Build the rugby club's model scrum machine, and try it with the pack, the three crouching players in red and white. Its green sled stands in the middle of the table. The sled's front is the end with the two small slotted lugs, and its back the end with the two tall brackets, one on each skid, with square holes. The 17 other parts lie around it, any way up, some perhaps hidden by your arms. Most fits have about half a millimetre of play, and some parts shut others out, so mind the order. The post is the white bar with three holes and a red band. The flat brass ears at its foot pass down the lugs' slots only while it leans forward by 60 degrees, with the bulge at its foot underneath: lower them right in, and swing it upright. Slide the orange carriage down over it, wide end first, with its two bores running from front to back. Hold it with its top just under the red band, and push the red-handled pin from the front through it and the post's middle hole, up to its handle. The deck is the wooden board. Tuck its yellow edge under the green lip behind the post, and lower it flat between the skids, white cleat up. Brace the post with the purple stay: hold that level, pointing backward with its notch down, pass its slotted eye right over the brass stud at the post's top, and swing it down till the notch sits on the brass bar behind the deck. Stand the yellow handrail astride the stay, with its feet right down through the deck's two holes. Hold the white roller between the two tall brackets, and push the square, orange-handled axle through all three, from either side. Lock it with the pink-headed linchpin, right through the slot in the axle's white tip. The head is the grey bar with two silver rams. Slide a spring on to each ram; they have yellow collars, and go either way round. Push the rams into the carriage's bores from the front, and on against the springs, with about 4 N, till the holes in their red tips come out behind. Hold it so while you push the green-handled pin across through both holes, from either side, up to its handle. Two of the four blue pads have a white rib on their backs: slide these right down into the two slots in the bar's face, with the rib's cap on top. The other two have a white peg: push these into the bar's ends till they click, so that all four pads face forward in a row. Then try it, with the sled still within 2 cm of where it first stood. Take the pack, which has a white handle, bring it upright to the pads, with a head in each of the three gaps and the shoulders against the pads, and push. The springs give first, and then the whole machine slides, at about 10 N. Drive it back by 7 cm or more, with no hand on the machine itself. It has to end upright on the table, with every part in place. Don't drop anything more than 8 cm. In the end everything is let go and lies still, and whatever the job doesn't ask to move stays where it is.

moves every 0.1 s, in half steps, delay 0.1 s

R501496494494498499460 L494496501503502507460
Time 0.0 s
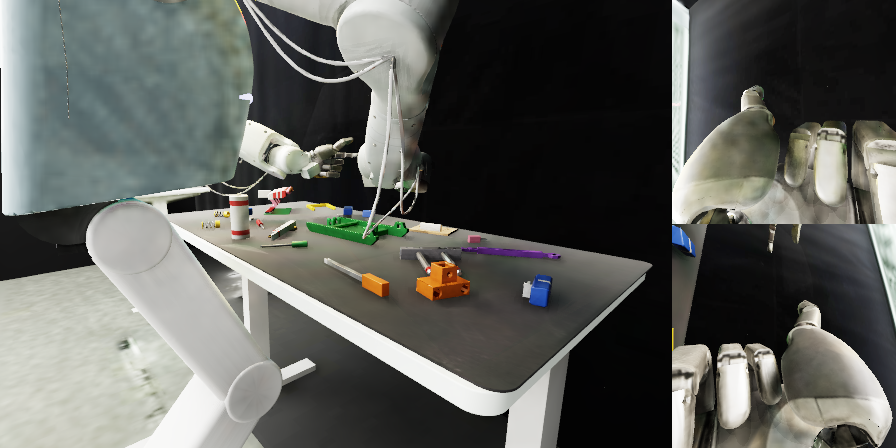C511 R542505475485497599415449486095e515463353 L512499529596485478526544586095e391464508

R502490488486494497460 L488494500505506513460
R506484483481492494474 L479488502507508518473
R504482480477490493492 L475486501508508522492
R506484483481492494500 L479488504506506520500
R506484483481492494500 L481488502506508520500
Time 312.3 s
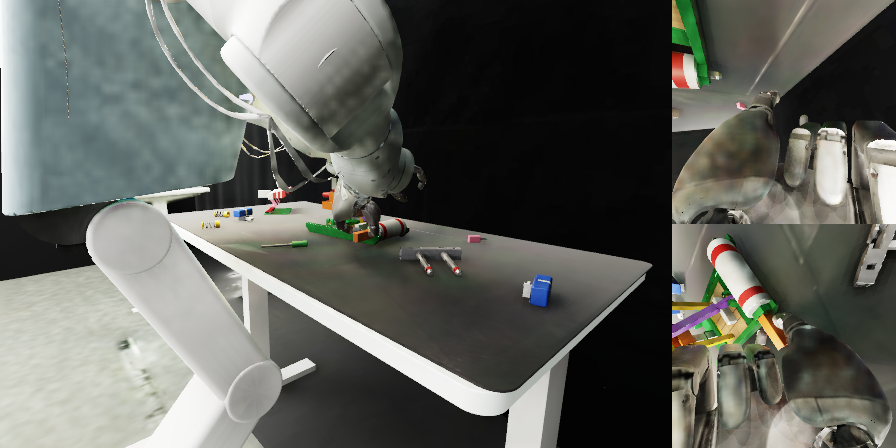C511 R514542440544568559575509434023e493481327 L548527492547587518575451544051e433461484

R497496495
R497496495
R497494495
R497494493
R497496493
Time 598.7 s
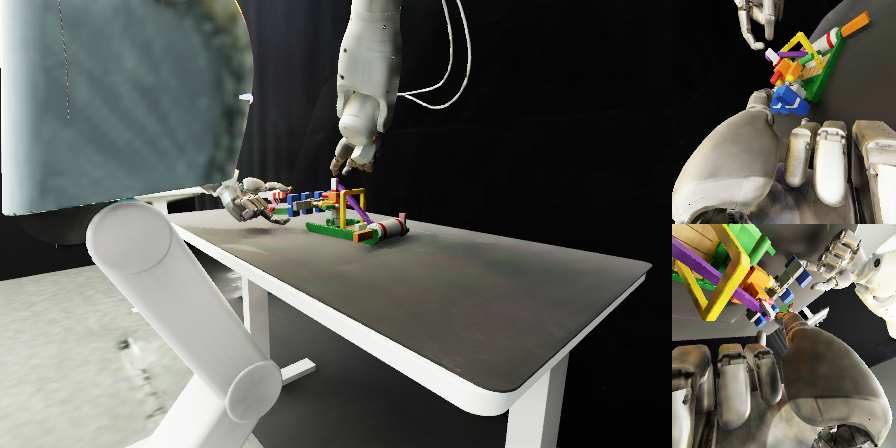C511 R502512481456579542433502426028e512416389 L462531484597495478504600497046e361453510

L478492508500500500483
L480492508
L477482512
L474472515
L476466519
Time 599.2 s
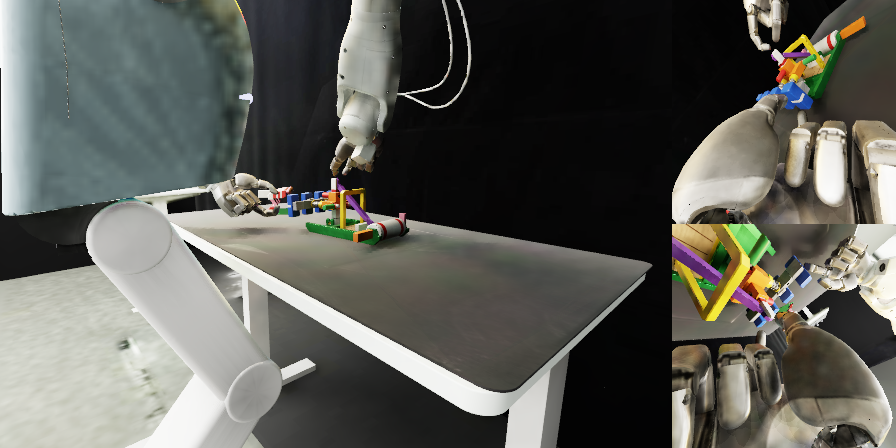C511 R502512481456579542433502426028e512416389 L456528486597495478504600497027e355450509

L479462520
L489478512
L497494504
hold
hold
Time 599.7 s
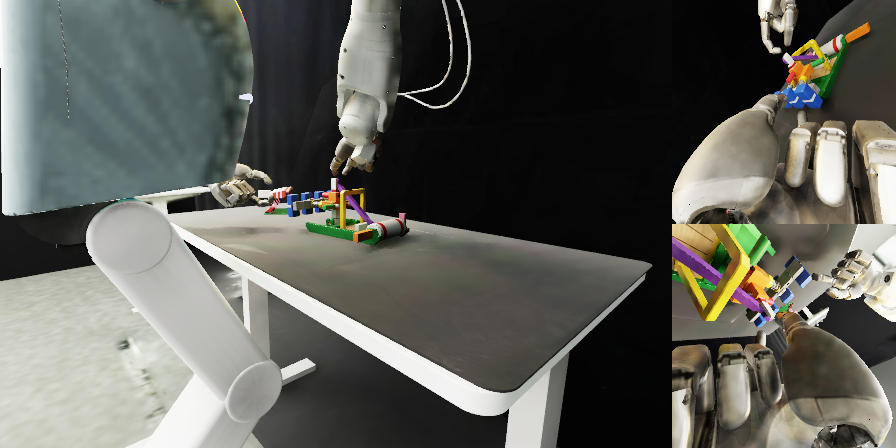C511 R502512481456579542433502426028e512416389 L453522489597495478504600497027e349445507

L502498502e500500500
L505496503504504499500e500502500
L510494502509508496500e500504500
L512492502511510494500e500506498
L516490503516512493500e500508498
L519488506520516492500e500510498
L521488508522518492500e498512498
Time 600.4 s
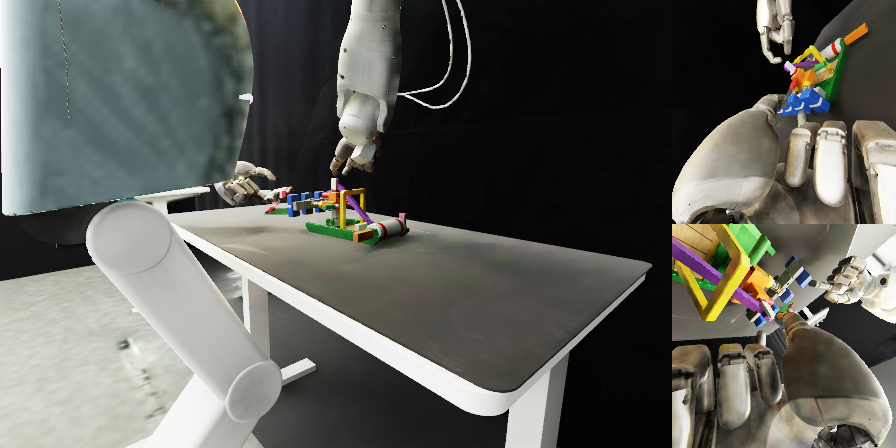C511 R502512481456579542433502426028e512416389 L457519490594493466511599510027e349447507

L520490510526518493500e499514496
L519492514530518494500e499516496
L516494520532516494500e497516495
L513496527534516495500e495516493
L511498535537516498500e493516492
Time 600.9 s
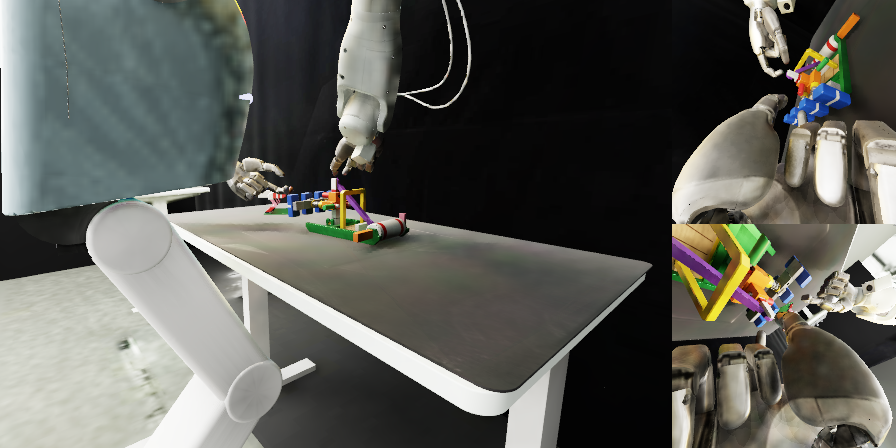C511 R502512481456579542433502426028e512416389 L462517495587500450520591536027e348451506

L507502542541512500500e492516490
L502506551542510503500e490516490
L496508560542508505500e490516490
L490510567543506507500e488514487
L484510576545502509500e486514487
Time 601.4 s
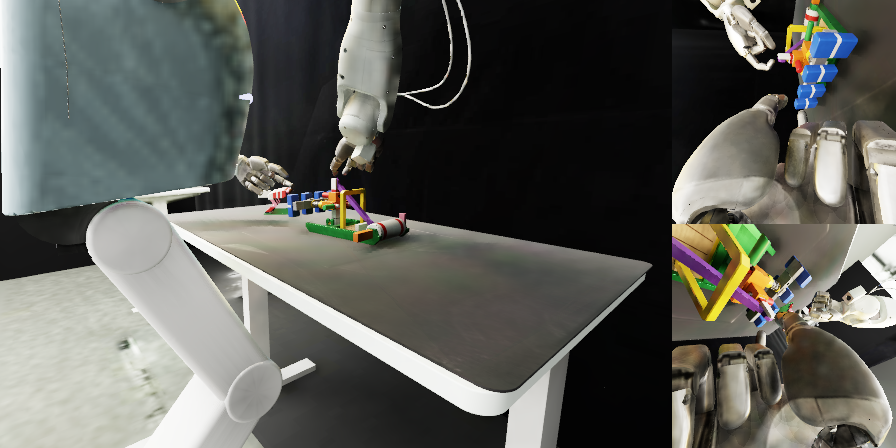C511 R502512481456579542433502426028e512416389 L462518510581525447523570568027e345455503

L477512583543498511500e486512487
L467512589542496513500e484510487
L462510594544494515500e484510487
L456508593541492519500e484508487
L450504592537492518500e484506487
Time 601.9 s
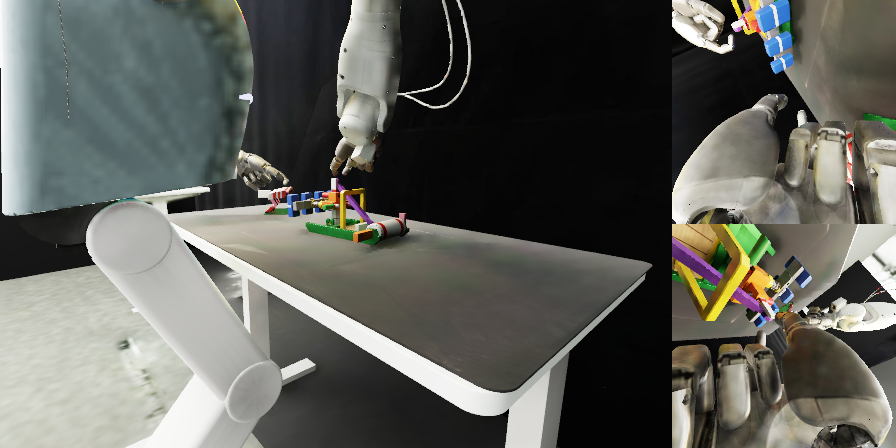C511 R502512481456579542433502426028e512416389 L454521532578551464514542590027e342457500

L447502589535490518500e484504487
L444500584531490517500e486504487
L445496578529490516500e486502489
L449494567525490516500e488500489
L453494558522490513500e489500492
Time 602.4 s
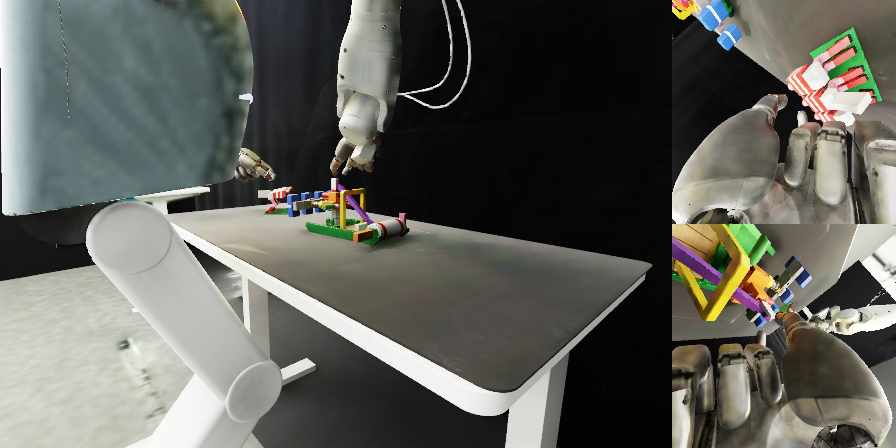C511 R502512481456579542433502426028e512416389 L439520556569572492501510599027e338458496

L460494545516492512500e491500492
L471496533511494508500e493500494
L482498517507498506500e496500497
L494500507e498500498
L500500502
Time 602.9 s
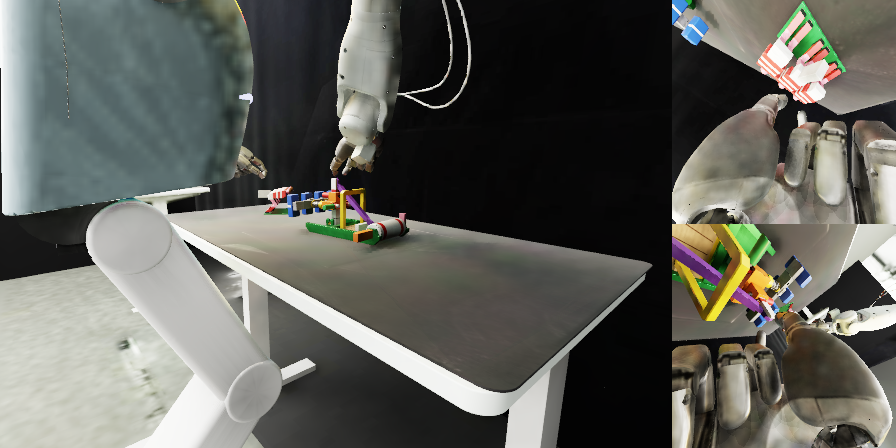C511 R502512481456579542433502426028e512416389 L432519564564577502496500600027e336458495

hold
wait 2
L502512500
L504524499498498498500
L504528499
L504524501
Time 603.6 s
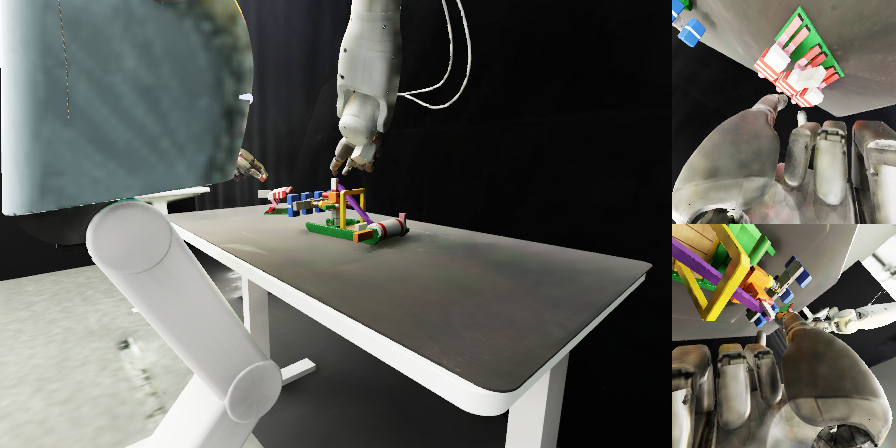C511 R502512481456579542433502426028e512416389 L433523564564577502496501600027e337461494

L504520499
L504518499
L504518499
L504516499
L504514501
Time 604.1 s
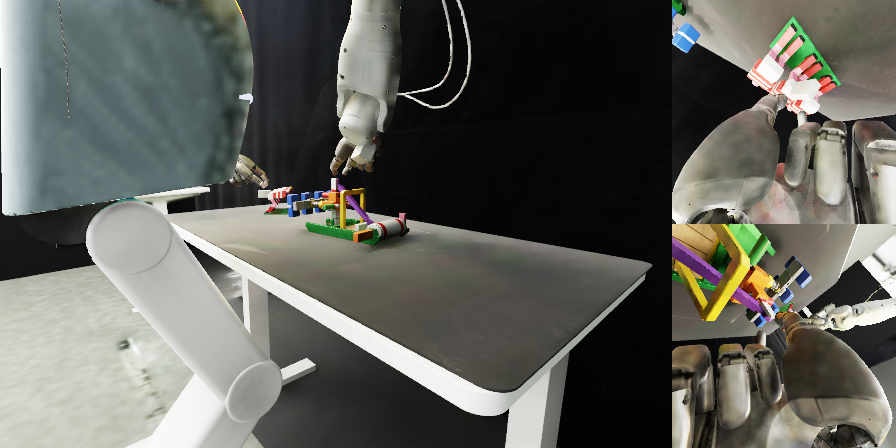C511 R502512481456579542433502426028e512416389 L434528564565576502495501600027e339466493

L504512501
L502510498
L502510498
L502510500
L504508501
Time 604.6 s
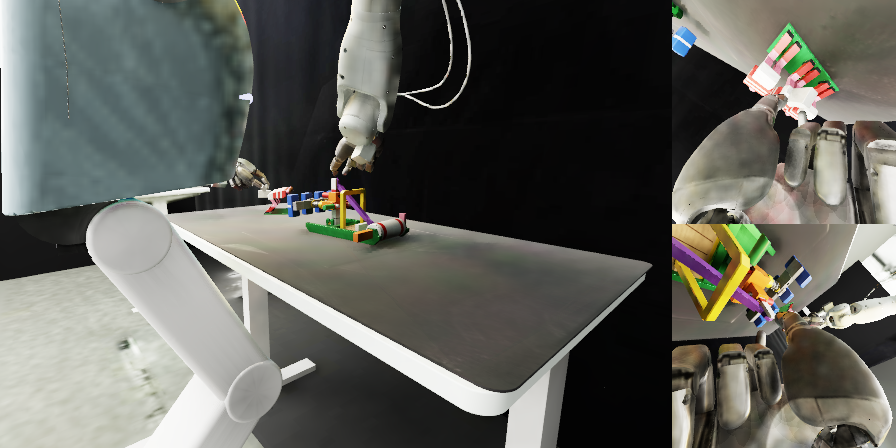C511 R502512481456579542433502426028e512416389 L434531564565576502495501600027e341468493

L504506501
L502508498
L502508498
L502508500
L504508501
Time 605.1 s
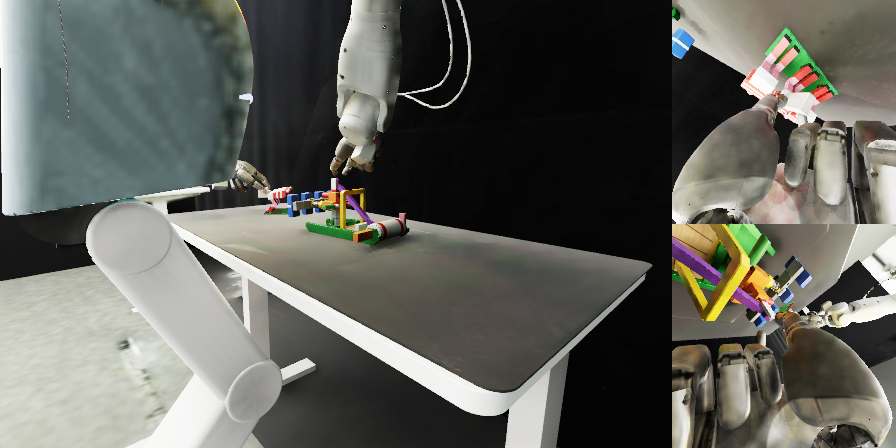C511 R502512481456579542433502426028e512416389 L435533564565576502495501600027e342470492

L504508499
L502506498
L502506500
L504508501
L504506499
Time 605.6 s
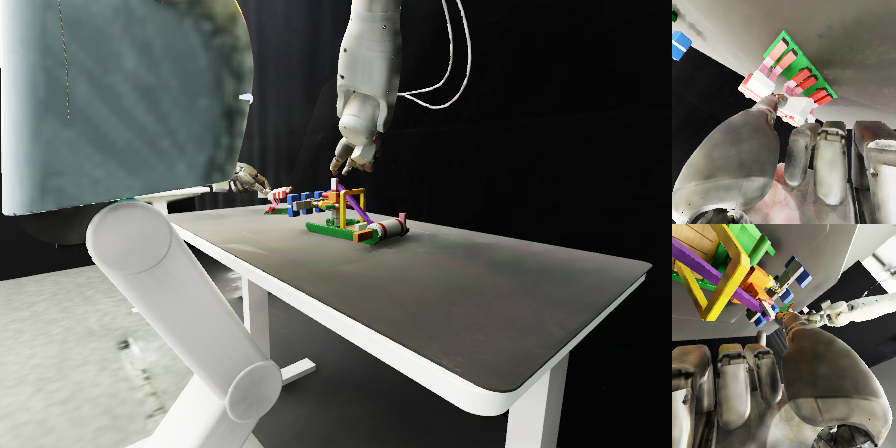C511 R502512481456579542433502426028e512416389 L435535564565576502495501600027e343471492

L502502498
L500502500
hold
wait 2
L500500500500500498472
L500500500500500498472
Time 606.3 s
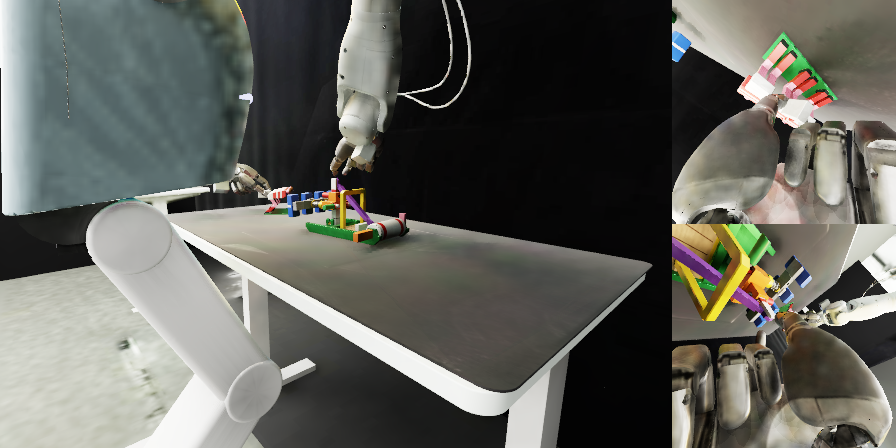C511 R502512481456579542433502426028e512416389 L436535564565576502496501600013e343472492

L500500500500500500490
L500500500500500500490
L498500502500500500490
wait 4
R505480495 L501480494
R508460489 L502458490
R509464486502506502500 L507466487502504500490
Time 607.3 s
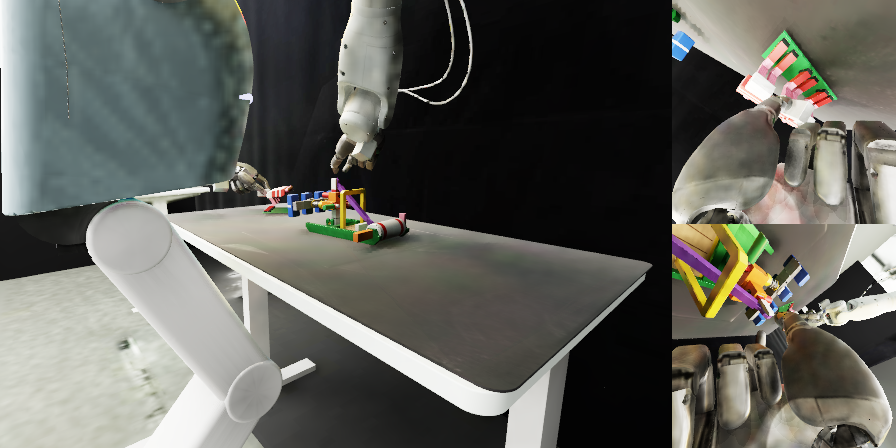C511 R503507480456579542433502426028e512414387 L436531563565576502496502600013e342470492

R508478483501510506500 L510488484502510500490
R508482481501510506500 L510494480500512500490
R508480481501508504500 L510492480500510500490
R510480482501510504500 L512492480500510500490
R510480482501510504500 L512492480500512500490
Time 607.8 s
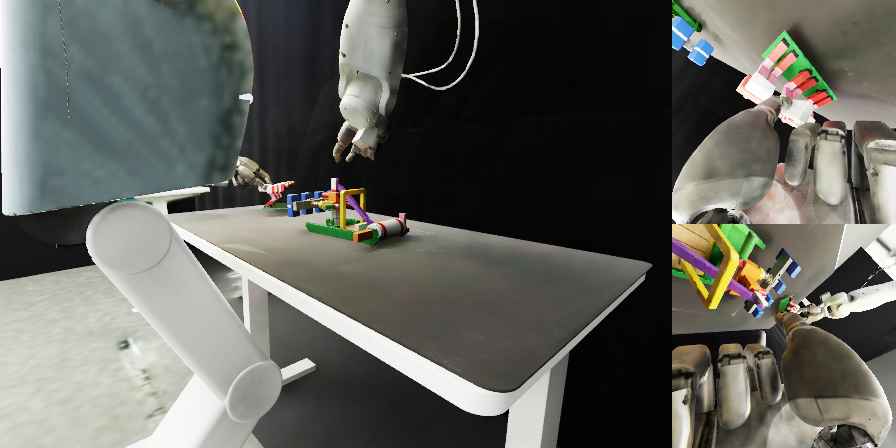C511 R504502475456577546427499432028e513409380 L438529558564576496505501600013e340467493

R507486485500508502500 L510494484500508498490
R507486485499508504500 L510496484500508498490
R508484481501508504500 L512496480500510500490
R508484479501510504500 L513496478500512500490
R508484479501510506500 L514496481500512500490
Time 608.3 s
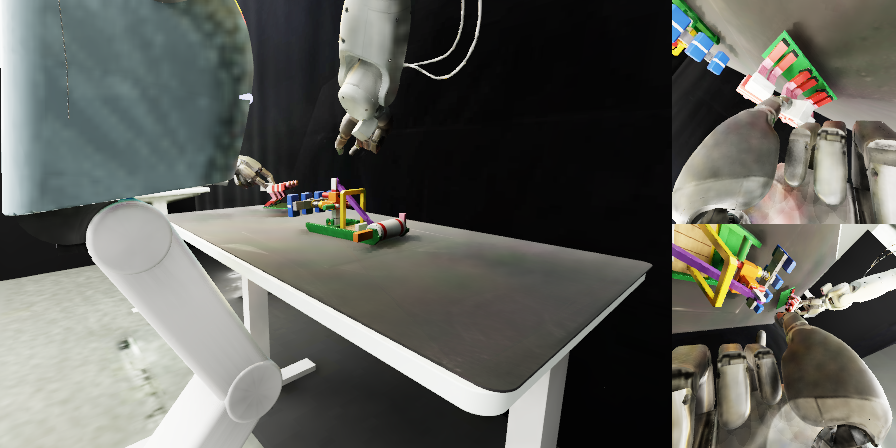C511 R506498470456575550422496437028e513406373 L441528552564576489514502599013e340466494

R509484477501510506500 L512496480500512500490
R507484477501510504500 L513496478502512498490
R507488485502508502500 L510498484502508500490
R507488485499508504500 L512498484500508500490
R506486479499510504500 L512498482500510500490
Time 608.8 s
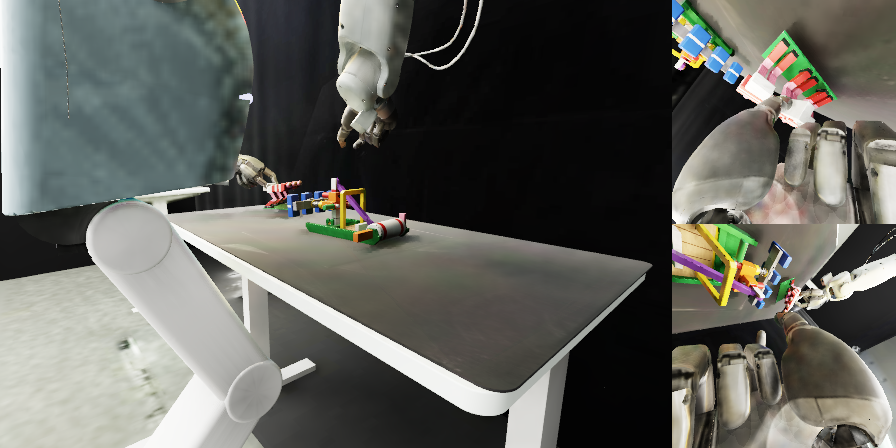C511 R508494465457573553418493444028e513403366 L443528548563576484523502597013e340465494

R509484477501510504500 L512498480500512498490
R508484479501510506500 L515498479500512498490
R508484479501510506500 L515498479500512500490
R509484477501510504500 L515496479500512500490
R506488483500508502500 L512496484500508500490
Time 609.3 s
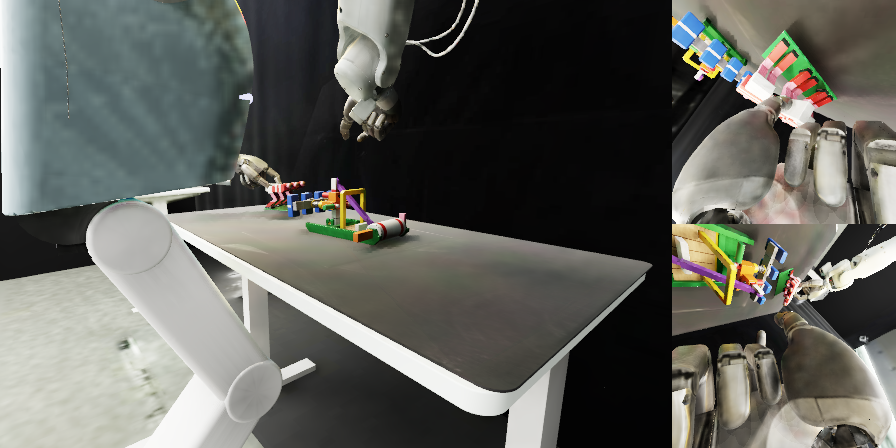C511 R509490459458571557414490450028e512401359 L446528543561576478532502595013e341466494

R504490489500506502500 L512498482500508500490
R505492487501506504500 L513500478500512498490
R505492487501506504500 L516498475500514498490
R505492487500506502500 L515498477500514500490
R505492487500506502500 L515498477500512500490
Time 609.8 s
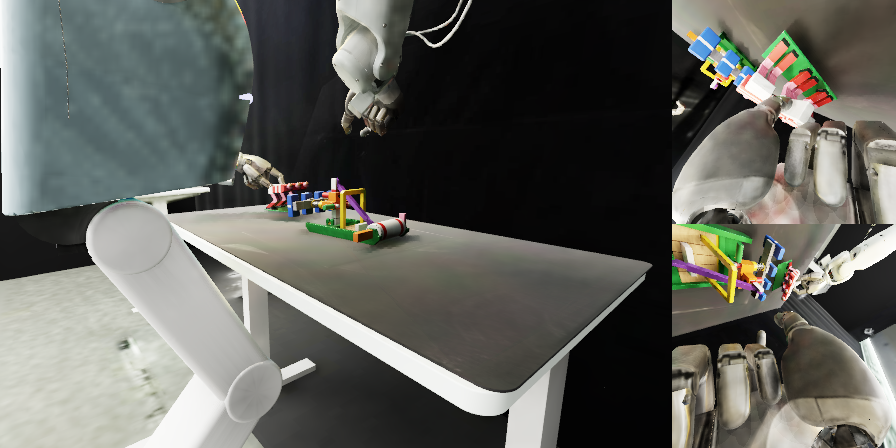C511 R511487455460569560411487456028e511400353 L450528537558576470543502590013e342466495

R504492491500506502500 L512498480500510500490
R503496495 L513498478500512498490
L515500477500512498490
L515500477500512500490
L515498477500514500490
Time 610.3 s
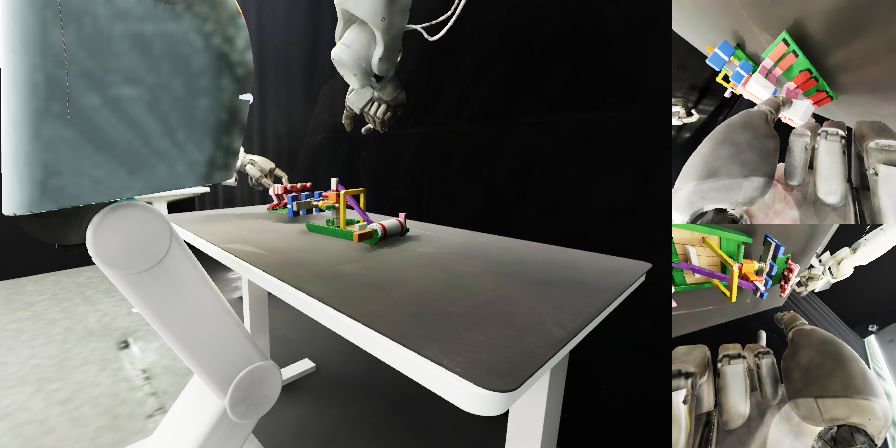C511 R511486454461569561410486458028e510399351 L453528531555576465552502586013e343468495

L516498475500514498490
L515500479500510498490
L512502482500510500490
L512502482500510500490
L512502480500510500490
